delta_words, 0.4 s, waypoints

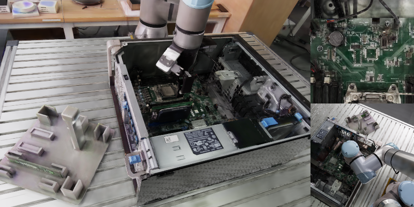R 121 441 487, 0 100 0, 29 0 -96, 87. Camera 489, 10 73 68, 99 -13 0

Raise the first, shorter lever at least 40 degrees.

R down 10 away 1 tipaway 0 open 1
